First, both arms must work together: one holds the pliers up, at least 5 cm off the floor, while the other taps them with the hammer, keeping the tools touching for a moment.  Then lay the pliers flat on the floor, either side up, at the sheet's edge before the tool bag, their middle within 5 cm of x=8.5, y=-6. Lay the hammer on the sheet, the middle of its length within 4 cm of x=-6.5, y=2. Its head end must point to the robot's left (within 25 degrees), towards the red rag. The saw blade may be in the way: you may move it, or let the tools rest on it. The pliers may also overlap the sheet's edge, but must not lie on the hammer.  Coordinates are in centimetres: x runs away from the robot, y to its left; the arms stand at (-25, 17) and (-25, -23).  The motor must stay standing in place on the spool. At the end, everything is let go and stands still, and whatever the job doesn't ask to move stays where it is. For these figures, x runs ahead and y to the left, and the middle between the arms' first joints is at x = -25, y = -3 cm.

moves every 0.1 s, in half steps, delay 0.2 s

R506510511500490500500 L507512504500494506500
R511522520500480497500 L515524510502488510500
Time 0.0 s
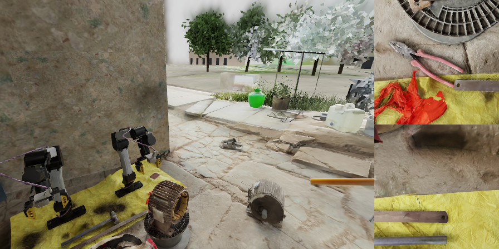C520 R348659400529589465423500436094 L443659479531589466425501434094

R518536537500466494494 L525540517503478518493
R526538549498452493494 L534556519503472524493
R534542559496446489492 L540566519502470528492
R540546561495444488495 L541570517500470527500
R533534547496456489500 L532550509497478519500
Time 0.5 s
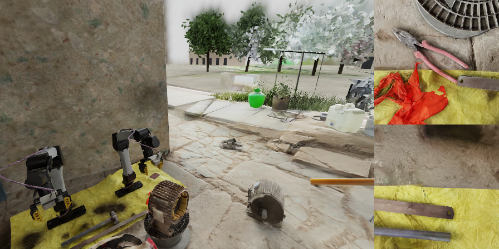C520 R349666405534589471433502426088 L447665482527592472432498427087

R534534546495456490500 L533550505496478517495
R539538547494454489500 L536554505494476519500
R532538546498460490500 L533550505496480517500
R532538549496458489492 L536558505499478520500
R535540549495456488492 L537560503499476520500
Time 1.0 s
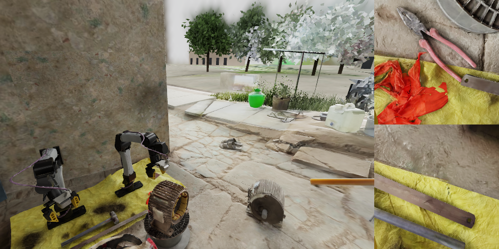C520 R355676415544588482455504411085 L454676486518596477445491417079

R529536546498460490495 L530552502497478519500
R529538549499458489495 L531560504499476520492
R532542549498456487495 L533564502497474521492
R527538548499462489500 L528554501497478519495
R530540550499460489495 L530562499499476520495
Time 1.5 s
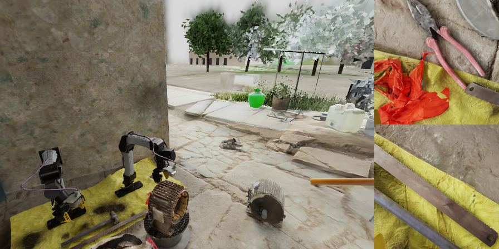C520 R359686423549587493478504403074 L460687487510598481458487410074

R533542550498458487500 L531566498499474520495
R527540545499462489500 L525556498497478519500
R526544546499460489500 L527564497499474520495
R530544548498456487500 L527566494499472523500
R527540545499462489500 L522556493499476520500
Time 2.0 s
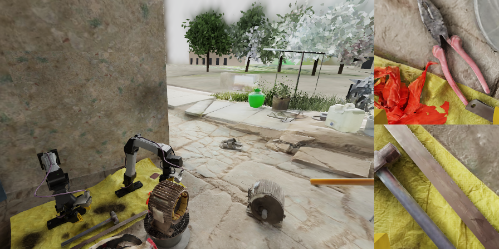C520 R363696432552585505501505400068 L467698488502599483472484405066

R529544546502460489492 L522562490499474520500
R530550545501458487492 L525560487497472519500
R526546544502462491500 L523546488497476516500
R526548544502460491495 L520554486498474517491
R528544538502460489495 L516552485500472518491
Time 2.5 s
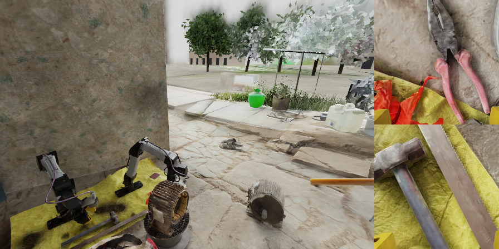C520 R367707440552584517525504403061 L470711486492598485487484402062

R524544537502462489500 L513548485498474517500
R521540534502464489500 L509544484500476518500
R520528528502466489500 L505538486498478517500
R519524527504468490500 L502530486498478517500
R515522526505472491500 L498526487500480516500
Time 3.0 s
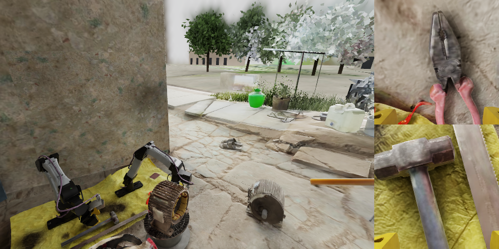C520 R371716445550582528546503411056 L474722484485598484502484401054

R507514525504478493500 L498518490499486513500
R503512524505482494494 L495516490498488511494
R502512523505482497494 L495516490498490511494
R502516523507482498500 L492518491498490511500
R502518525508482499500 L492520491499490513500
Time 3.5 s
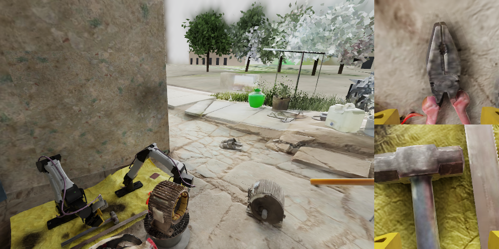C520 R374720447549581533557499418052 L474726483482597483511485402050

R503514524507484498500 L492520491499490513500
R500508521507488498500 L494514492499492510500
R497502519507492498500 L495510493499494510500
R496500517508494499500 L494504495499496507500
R493500518510494501500 L494504495499496507500
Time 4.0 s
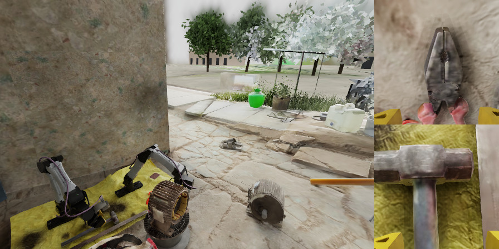C520 R375723448547581536563499422051 L474728482479596482516486402048

R493500518510496501500 L490506496499496507500
R493502518510496501500 L490506496499496507500
R493500515507496501500 L491506498499498507500
R494502510506498502500 L493504499500498506500
R493502508 L494502500
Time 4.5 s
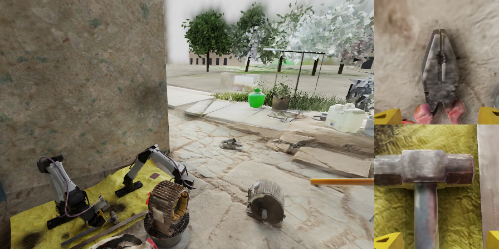C520 R376723449548579538564498423051 L474729482479596481518485403048

R495504506 L494498500
R495502503 L497496500
R497502503 L499496502
hold
hold
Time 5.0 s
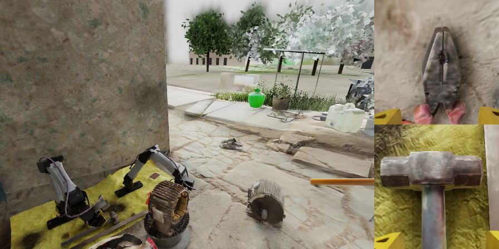C520 R375723450547579540565501424051 L473729482477596481519486403048

hold
hold
R500516503 L497514497504502501500
R500530503 L492526493507502501500
R503538503 L490534494511500502500
R510532498 L491540495513500501500
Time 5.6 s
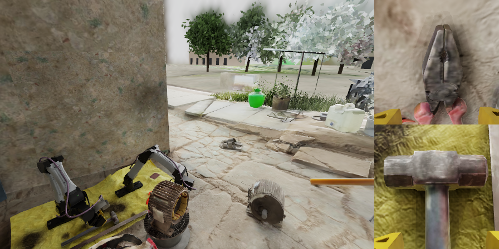C520 R374724451546579541565502424051 L473729482477595482519486403048

R515522495495502493500 L493540499513500501500
R516516490494502492500 L493538505511500502500
R515514492495502493500 L492536506511500502500
R515514492495502493500 L492536506510500501500
R514516493495502496500 L492536503510500501500
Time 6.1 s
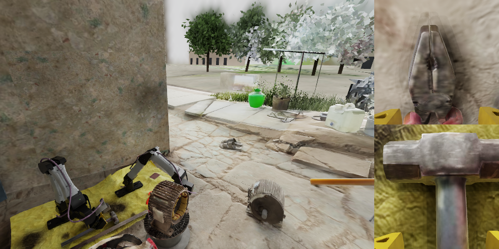C520 R373731453544579542565504424051 L472733479475596485519490402048

R511514494495502496500 L492534503510500501500
R512508492495502496500 L495528506508500499500
R511502491495502496500 L495522509507500501500
R511500491495502496500 L495518509506500500500
R508500491 L495518509
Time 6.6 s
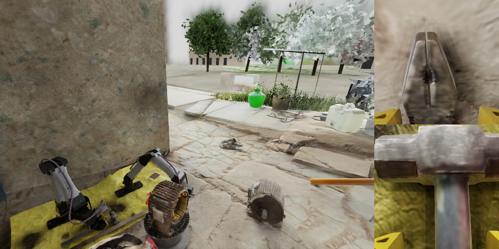C520 R374733453545579542565503424051 L471736478475596488519493402048

R507500492 L495518509
R505500494 L496514507
R502500494 L500508503
R501502496 L500506503
hold
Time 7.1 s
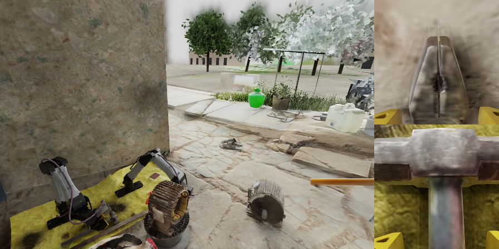C520 R375733452546579541565502424051 L470738479475596490519495402048

hold
hold
hold
R500500500500500500460 L497502500502500501460
R500500500500500500460 L497500500502500501460
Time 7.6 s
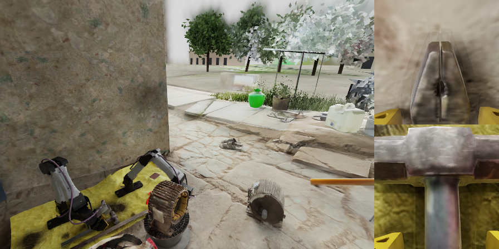C520 R375733452546579540565501424051 L471738480475596490519495402048

R500500500500500500470 L499502502502500501472
R500500500500500500483 L500500500500500500477
R500492500500500500483 L512494505498500496477
R500486500500500500483 L523486510497500492477
R508470507 L537480516496500489490
